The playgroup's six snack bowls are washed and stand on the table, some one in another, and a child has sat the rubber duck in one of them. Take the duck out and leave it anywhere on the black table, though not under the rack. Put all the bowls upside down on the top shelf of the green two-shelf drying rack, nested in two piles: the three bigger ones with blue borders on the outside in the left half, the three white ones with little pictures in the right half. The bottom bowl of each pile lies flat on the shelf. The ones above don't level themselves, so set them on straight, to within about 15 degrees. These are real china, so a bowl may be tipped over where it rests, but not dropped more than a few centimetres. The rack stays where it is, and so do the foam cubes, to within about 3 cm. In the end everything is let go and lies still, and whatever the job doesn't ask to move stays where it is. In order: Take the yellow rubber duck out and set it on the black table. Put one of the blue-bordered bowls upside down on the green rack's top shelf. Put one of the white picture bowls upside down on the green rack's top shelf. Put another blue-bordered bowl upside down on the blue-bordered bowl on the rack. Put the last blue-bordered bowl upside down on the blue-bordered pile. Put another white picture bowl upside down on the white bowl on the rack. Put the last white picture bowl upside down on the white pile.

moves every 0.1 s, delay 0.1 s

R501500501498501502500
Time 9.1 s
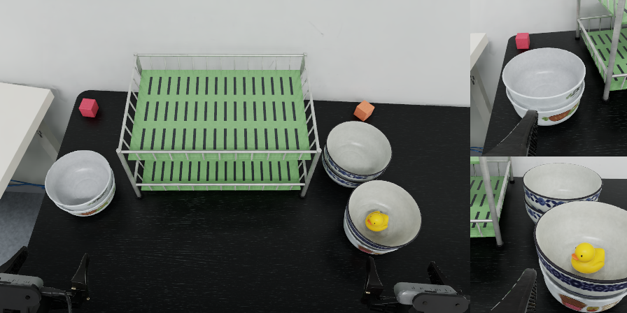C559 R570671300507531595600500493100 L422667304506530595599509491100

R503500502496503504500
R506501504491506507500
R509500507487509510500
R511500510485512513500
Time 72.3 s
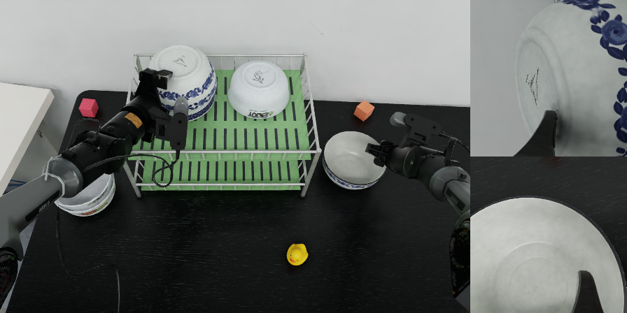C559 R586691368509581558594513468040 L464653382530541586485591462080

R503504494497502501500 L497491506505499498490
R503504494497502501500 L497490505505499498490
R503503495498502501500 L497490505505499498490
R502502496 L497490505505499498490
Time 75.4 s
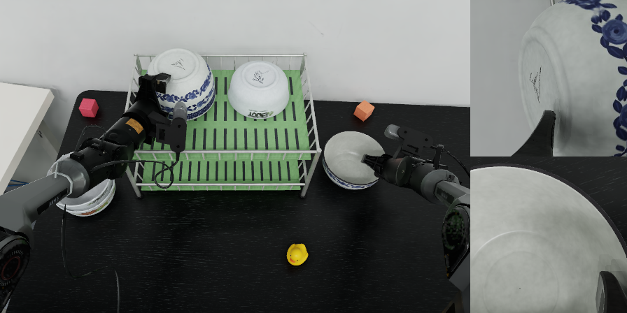C559 R587703367510583555593512465006 L462656385529535589487594468091

R500502502501500500495 L499512497496500501500
R500502502501501500495 L499513497496500502500
R499501501500500500495 L499512497496500501500
R499495501 L500512498494500502500
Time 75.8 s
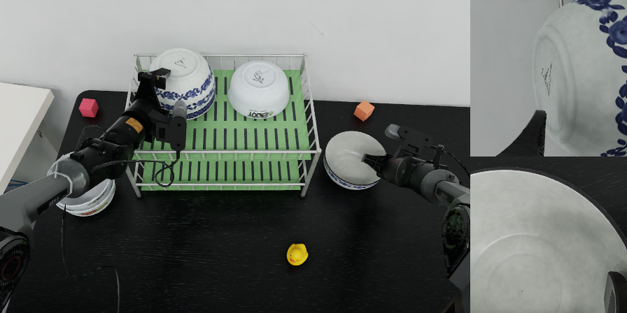C559 R587703368510583556593513464006 L462656385529534589487594468091

R500488501501500501495 L500512499492500503500
R499473500503501502495 L500511500489500504500
R498459498505503502495 L501506502487500504500
R499458500506504503495 L501503502490500503500
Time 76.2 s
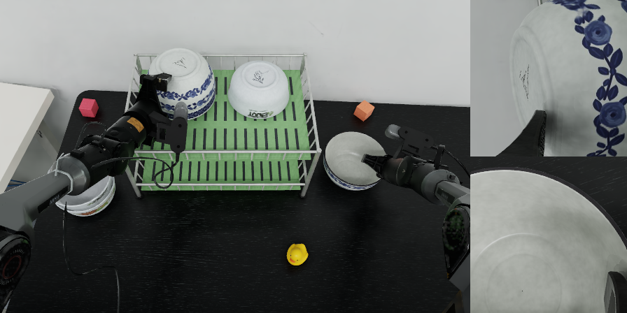C559 R587702367509583554593513464006 L462660385528543586484590460091

R500450501511506504495 L500501500489500504509
R499445499514508505495 L499499498488500504509
R498451499513507505495 L498498497489500504500
R497446497515509506495 L497484495493500503500
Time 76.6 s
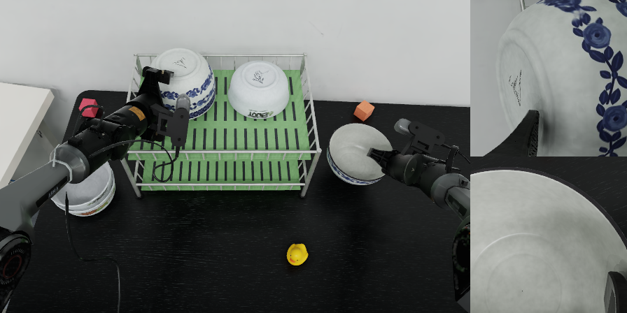C559 R586692365509580559590519460006 L462660385526555579481584449099

R496440495517510507495 L496470492495500502500
R493435493520511509495 L499462484494499497500
R490432493522510509495 L502457479494497493500
R486434492522509510495 L507465472492496488500
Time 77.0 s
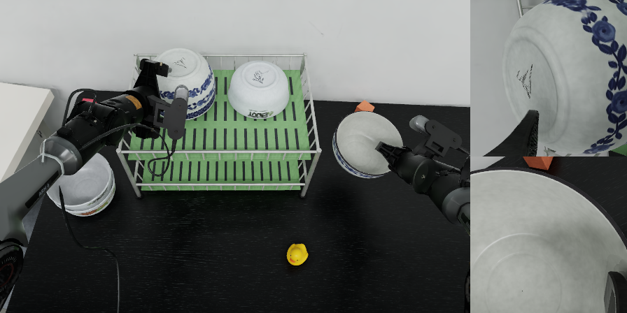C559 R584677360510572568583531454006 L462652381525562574482578441100

R484437491522508510495 L512473467489495484500
R488450495518506508495 L512482474491497487500
R484453494518504508495 L515484472490497486500
R479452492519503509495 L517484468488497484500
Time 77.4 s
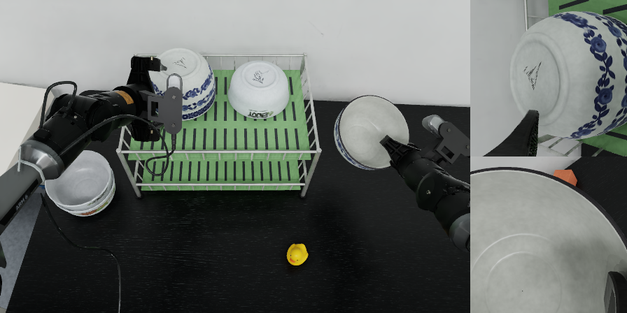C559 R580666356509563577577545454006 L464646372530566568496573431100

R482457494517502508495 L515485474491498487500
R479456493519502509495 L516484472490498486500
R475456491520501510495 L517483469489498484500
R479461493518501508495 L514486474491498487500
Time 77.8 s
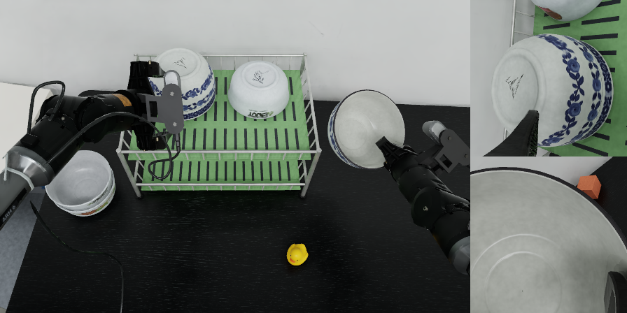C559 R572659352505553584573556460006 L468642364538569561509563423100

R476462492518499509495 L515484472490498486500
R471463489520498510495 L515485468488498484500
R476466492517498509495 L513488473490498487500
R474466491518497509495 L514486471488498486500
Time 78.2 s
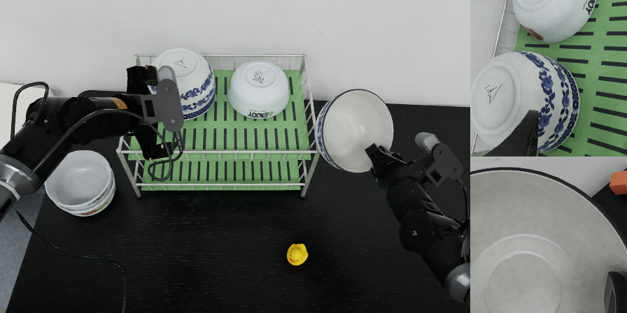C559 R563656348499544590568566469006 L471638356546570555521552417100

R469466488519495509495 L514485469487498484500
R475468491517496508495 L512488474489499487500
R474468490518496509495 L513485472489499486500
R470468487519495511495 L513484468487498484500
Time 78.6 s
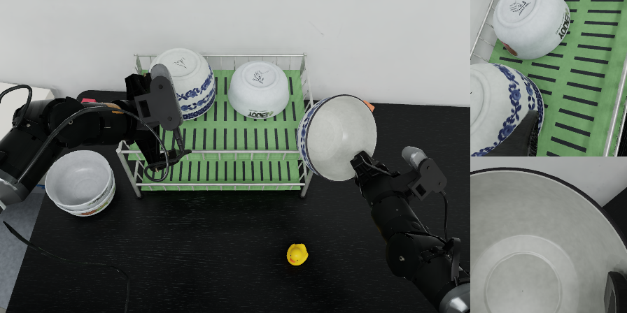C559 R555654344492535593566572479006 L475635349554569548528539412100

R477469490517496510495 L510487474490498488500
R476469489517495511495 L511485472489498486500
R472468486518494513495 L513483469487498484500
R465467482520492514495 L516481464484498482500
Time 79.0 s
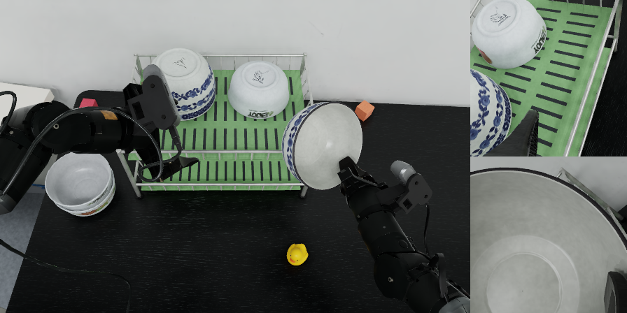C559 R546652340484525595561579490006 L478631341562566542536524410100

R464465481521491514495 L518479462483498481500
R466465481520491516495 L519479463482498480500
R467466481519491516495 L520479463482499480500
R470470482517491515495 L521479465483499480500
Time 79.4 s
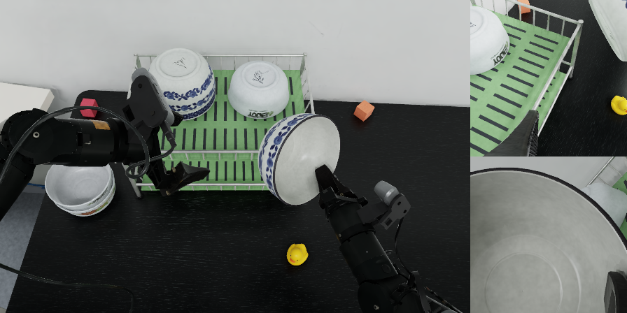C559 R532647333469505595550586512006 L483624329575558532543495410100

R476472483515492514495 L521479468485499482500
R484474488512495512495 L516483475488500486500
R489477492509497509495 L514485479490500488500
R493479495507498507495 L512487482491500490500
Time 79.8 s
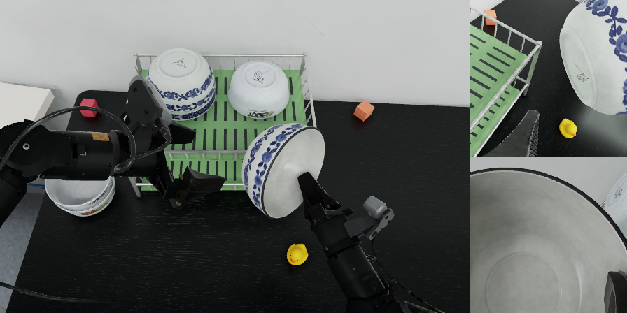C559 R526645329463493593542588523006 L488619322583550526543475413100

R497482497506499506495 L511488483492501491500
R498483498506499505495 L509489486493501492500
R498483498506499505495 L508490487495501493500
R498483498506499505495 L506492489497501495500
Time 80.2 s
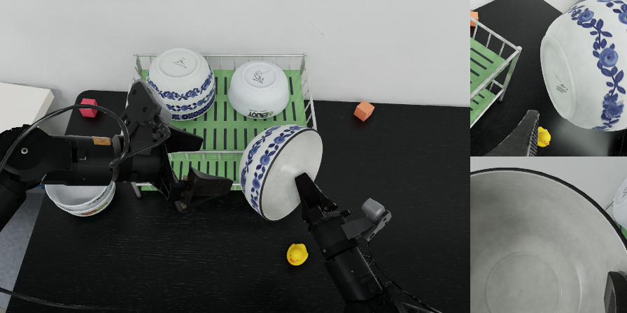C559 R525644328463492592540588524006 L491617319586545523541464416100

R498482498505499505495 L506492489497501495500
R498482498505499505495 L506491490496500495500
R497482498505499504495 L506490490496500494500
R498483499505499504495 L506491491497500494500
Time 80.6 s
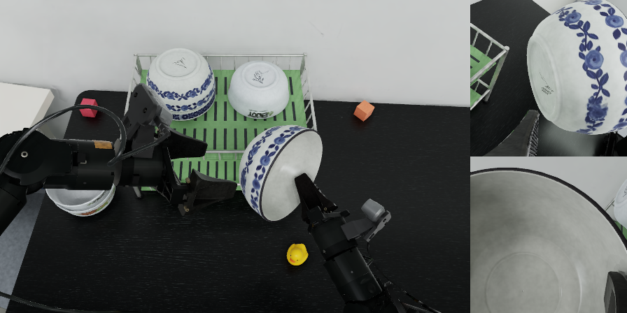C559 R525644328462492592540588524006 L492616317588543521540459418100

R499485500505500504495 L504492494498500496500
R500488500504500503495 L503493496
R501493500 L502494497
R500498500 L502494497
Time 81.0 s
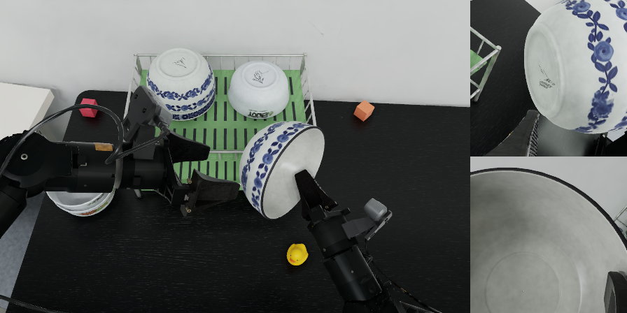C559 R524641328462487592537589528006 L493615316589542520539455420100

L502494497
L501494497
L501494497
L501495498
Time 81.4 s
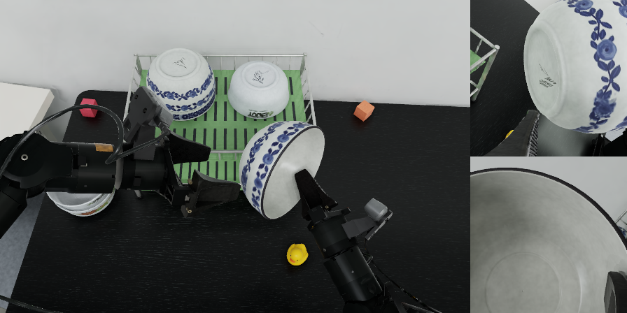C559 R524640328462486591537589529006 L493615315589541520539455420100

L501496499
L500498500
hold
hold
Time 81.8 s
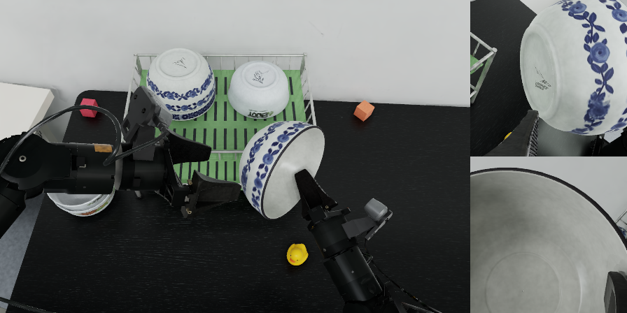C559 R524640328462486591537589529006 L494614315589540520538455419100

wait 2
L504502502
L508504503
L514508504500502500500
L518512506
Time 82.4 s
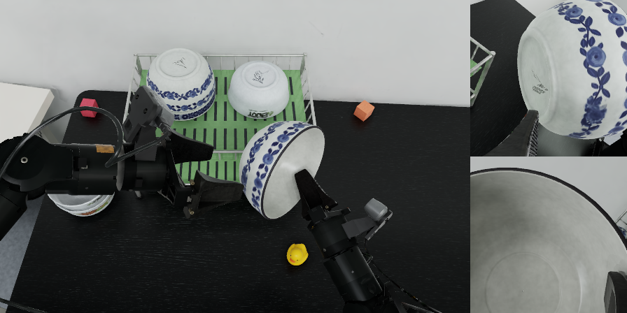C559 R524640328462486591537589529006 L495614315590540520538456419100

L519514507
L517513507499501502500
L514510506
L511509505
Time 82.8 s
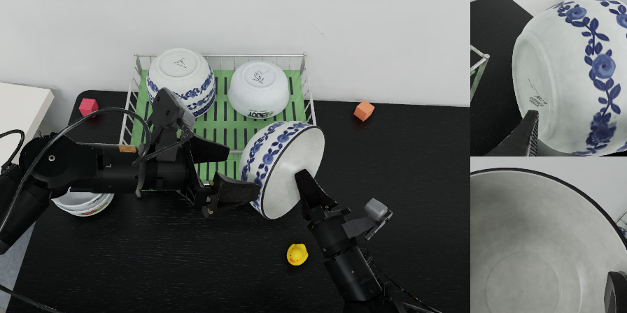C559 R524640328462486591537589529006 L501616316590539518536455418100

L509510505
L508511504
L508511504
L509510504
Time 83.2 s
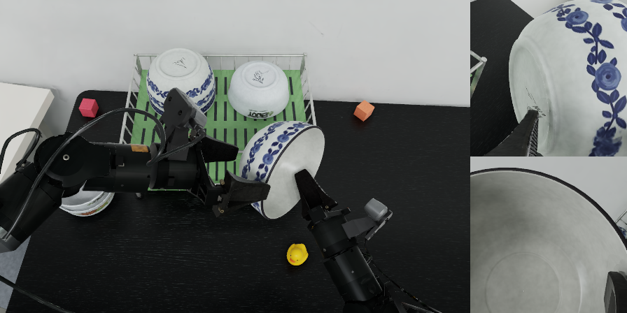C559 R524640328462486591537589529006 L503617316590539518536455418100

L507509504
L504508503
L502508503
L501508502
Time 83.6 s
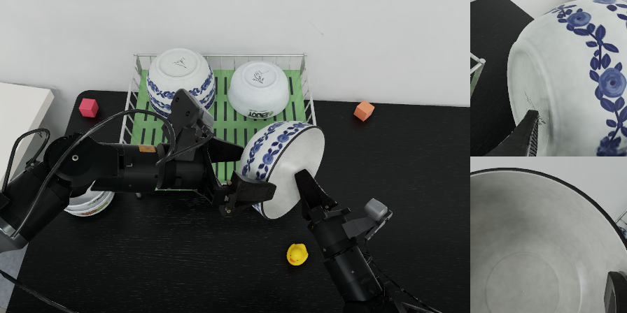C559 R524640328462486591537589529006 L505618317590539518536456418100

L501508502
L501507502499501502460
L501507502499501501460
L501505501500501501465
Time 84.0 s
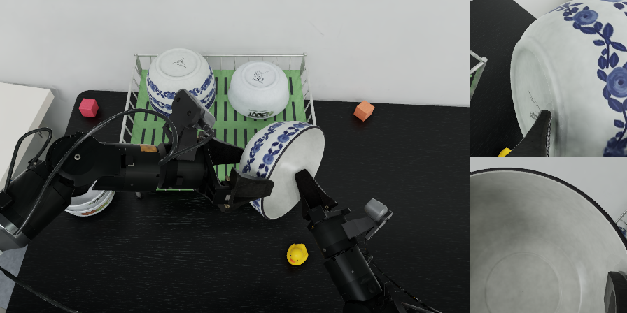C559 R524640328462486591536589529006 L505619318590540519537456418079

L501504498500502501472
L501503498500501501472
L501503498500501501472
L501503498
L501503498
L501503498
L501502498
L501502499
L501502499
L501502499
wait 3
R500500500500500500520
R500499500500500500520
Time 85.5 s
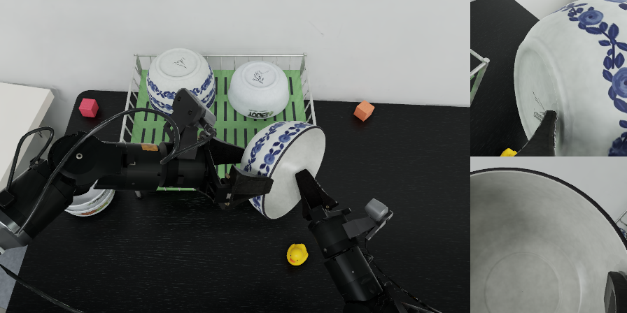C559 R525640328462486592536589529009 L505619318590540519537456418079

R500500500499500500513
L498494501
L498494500
L498494500
R504500494499500501515 L498493501
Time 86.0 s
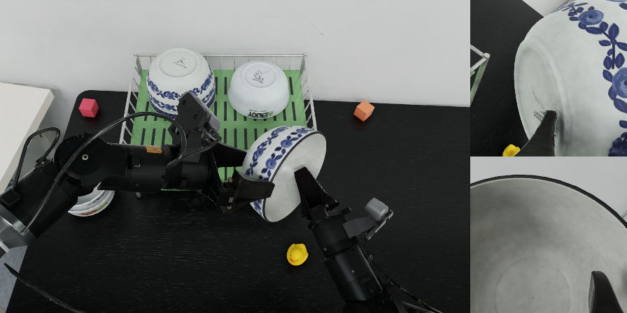C559 R525640328462486592536589529025 L506621318589542518537457418079

R509499489498500502515 L498492500
R517502481494499506508 L497492504503499499490
R522507475491498509500 L495491508506498500490
R515509482487497512540 L490491517512497503490
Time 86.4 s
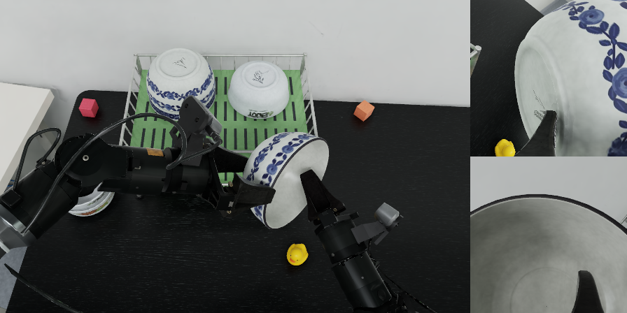C559 R529637323463485592529592527040 L506622314589543513534454418079

R505510491483496514540 L485491527517495506490
R495514500479495514540 L481490533521495508490
R489516504476495514526 L482486535523495507490
R486515505476495514513 L482484535523496507490
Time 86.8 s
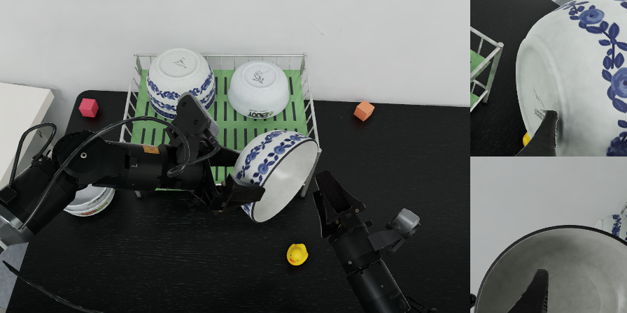C559 R529636322461492592511599513096 L502625320584550520538471412078

R485515505476495515500 L482484534523496507490
R485514504476495515500 L482483535523496508490
R484515503475495514500 L482483535523496508490
R484516503475495513500 L482482536524496509490
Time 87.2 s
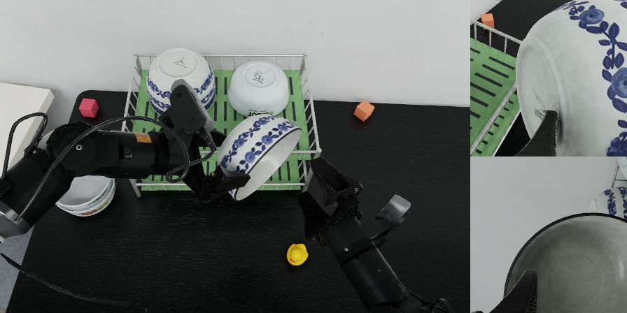C559 R525635323457504590492599492099 L497626327578556529539492408078

R485517503474495513500 L481481536524496509490
R485517502474496513500 L481479536524496508490
R484517502474496513500 L481479536524496508490
R483518502474496513500 L482478536524496508490
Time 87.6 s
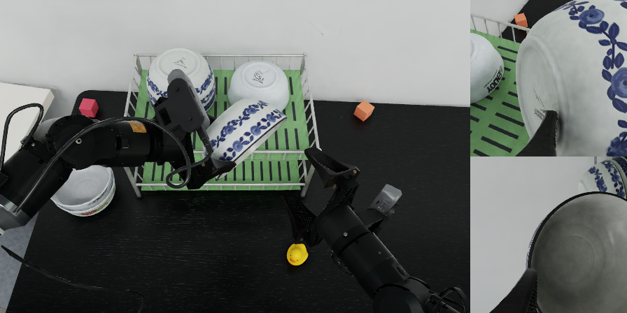C559 R521634324451515586475592470099 L491626335571559538538514409078

R483517501473496513500 L482477536524496509490
R483517500473496514500 L481476536524496509490
R482516500473495514500 L481476535524496509490
R482515500474495514500 L481476535525496509490
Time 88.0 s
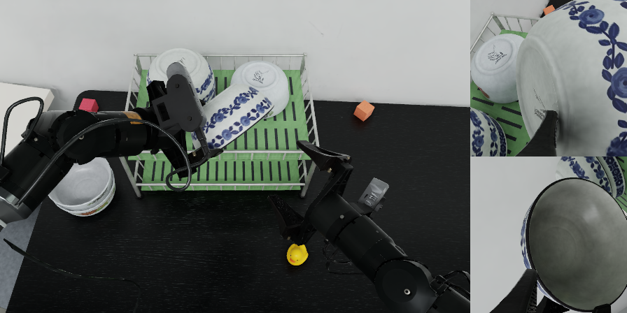C559 R517633326446524581463579452099 L487627342564561547534532412078

R482515499474495514500 L480475536525496509490
R482515499473495514500 L480475536525496509490
R482513498473495515500 L480476536525496510490
R482512498473495515500 L480477536524496510490
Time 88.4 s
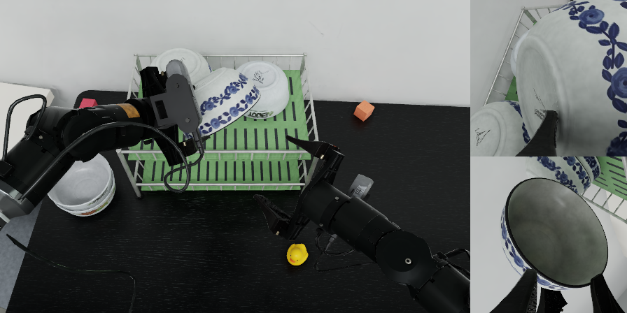C559 R511633327437533571453556432099 L482627350555559559527554420078

R482511497474495515500 L479478536524497510490
R482511497473495516500 L479481537524497511490
R482510497473495516500 L479482537524497511490
R482510496473495516500 L479484537524496511490
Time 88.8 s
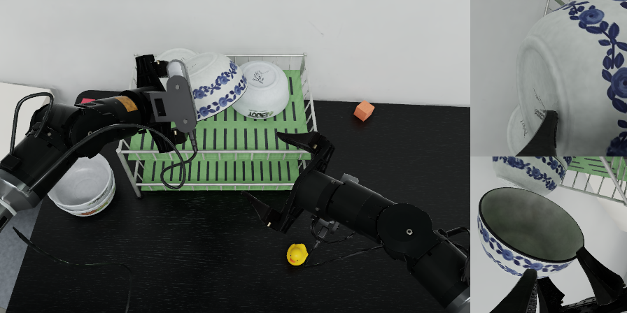C559 R507632328429537560449531420099 L477629359547556568517570430078

R482509496473494516500 L478485537523497511490
R482508496473494516500 L478486538523497512490
R482507495473494517500 L478487538523498513490
R482506495473494517500 L478489538523498513490
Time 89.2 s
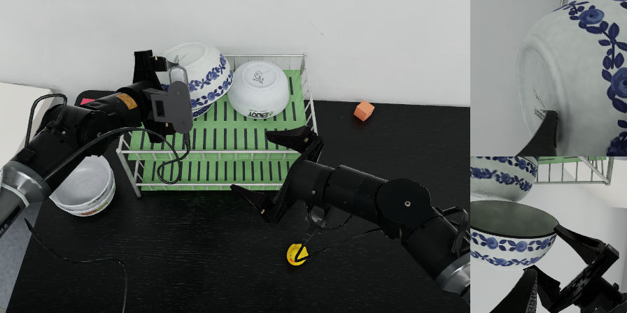C559 R503632329422537551448507415099 L472633367540553575506580440078

R482505495473494517500 L478490538524498513490
R483504496474494516500 L480491536522499511490
R486504496476494514500 L483492531520499509490
R489504496479495512500 L486490526517500507490
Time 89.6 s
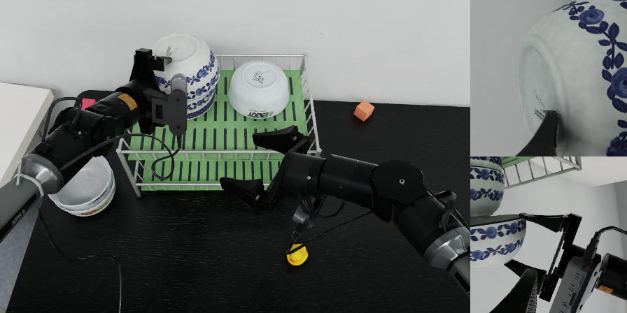C559 R498631329414533539453479414099 L466638377532547582492588453078

R490504497482496510500 L490490520514499503490
R491505497484496509500 L493491516511499501490
R493505497485496508500 L495491513510499500490
R494505497486497507500 L496489512509499500490
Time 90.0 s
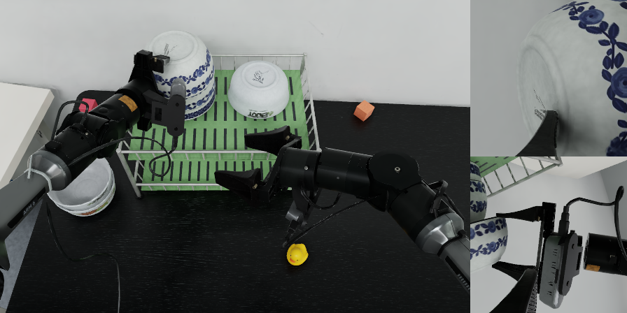C559 R496630330410530533458464417099 L464642381530543585486590459078

R494505496487497507500 L497488510509499499490
R495505496489497506500 L497487509508499499490
R495505497489497506500 L497488509507499498490
R495505497489497506500 L497489509507499497490
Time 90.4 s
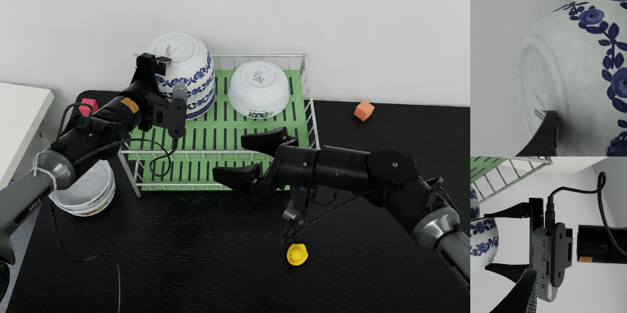C559 R495629330408527530461457419099 L464644383530542586483591461078

R496505497489497505500 L497489508507498497490
R497506497491497504500 L496487507506498497490
R498506496492498503500 L497485506506499497490
R498506496493498503500 L497484506506499497490
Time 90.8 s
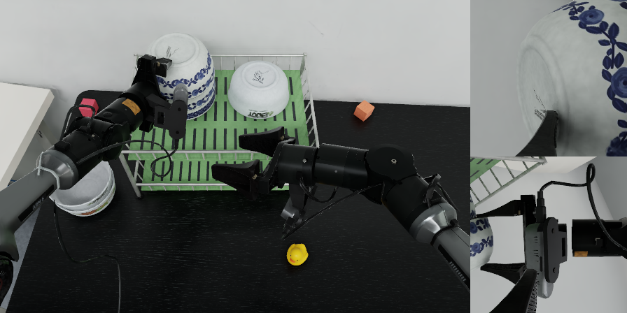C559 R494629330408526528462453420099 L464646383530542586484591462078

R498506496493498503500 L497484506506499497490
R498506496494498502500 L497484505506499497490
R499506497495499501500 L497484505506499498490
R500505498497499500500 L497484504505499498490
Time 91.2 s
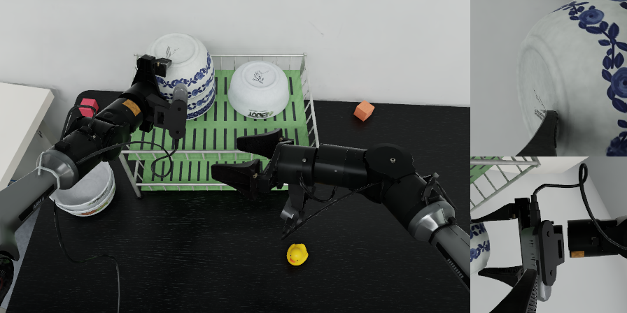C559 R494630329407525526465448422099 L464646384530541586485591462078

R500503499 L499486504505499499490
L500488502504500499490
L500490502503500499490
L501492501
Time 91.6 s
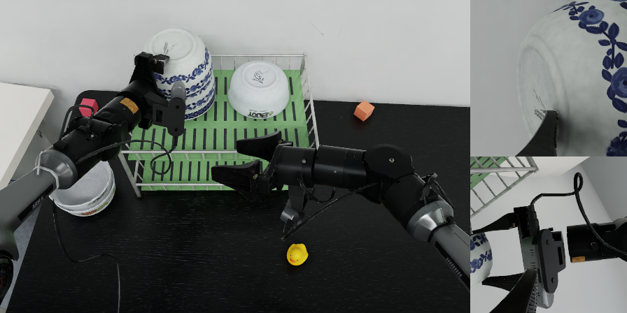C559 R494630329407525525465447423099 L463644385530538587486592464078

L500494500
L500496500
L500497499
L500498500
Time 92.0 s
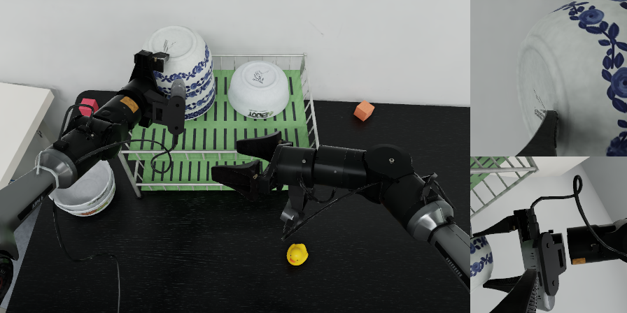C559 R494630329407525525465447423099 L463643385530537588486593465078

L500498500
hold
hold
hold
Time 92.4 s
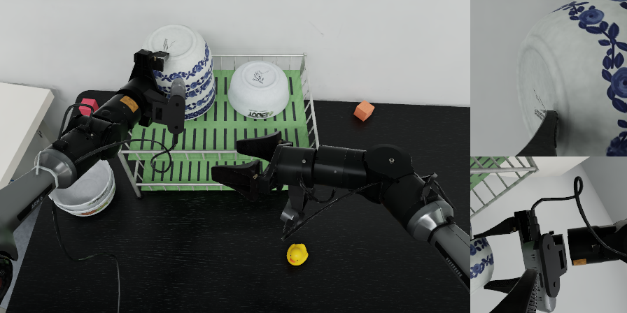C559 R494630329407525525465447423099 L463643385530537588486593466078

hold
L500505500
L501509501
L501517502500500501490
L501527502
L501533502
L501534500497501502490
